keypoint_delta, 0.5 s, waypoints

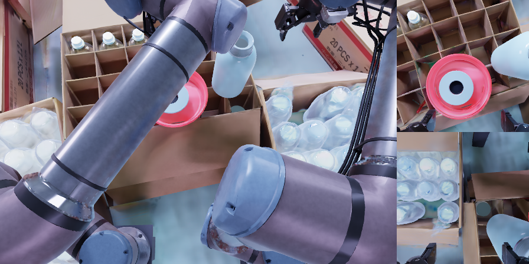R 271 579 501, -1 100 0, -99 -1 -12, 87. L -46 573 456, -4 100 -1, 99 4 -13, 88. Camera 1291, 1 93 36, 100 -1 0

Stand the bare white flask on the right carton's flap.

R371491526499502498490496497 L326502417499500501499499501
